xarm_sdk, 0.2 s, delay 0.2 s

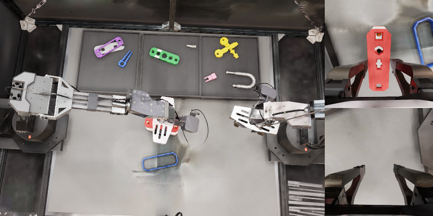R 12 -269 102, -1 0 -100, -32 -95 0, 49. L 10 17 91, 1 0 -100, -99 13 -1, 37. Camera -164 10 1061, 23 1 -97, 5 -100 0
right.set_servo_cartesian([11.5, -268.8, 102.2, -179.9, 0.5, -18.6])
right.set_gripper_position(803)
left.set_servo_cartesian([10.2, 17.4, 90.9, -179.6, 0.1, -97.5])
left.set_gripper_position(611)

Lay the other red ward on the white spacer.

right.set_servo_cartesian([11.5, -268.6, 102.4, -179.9, 0.5, -18.6])
right.set_gripper_position(810)
left.set_servo_cartesian([10.9, 17.4, 80.6, -179.6, 0.1, -97.4])
left.set_gripper_position(0)
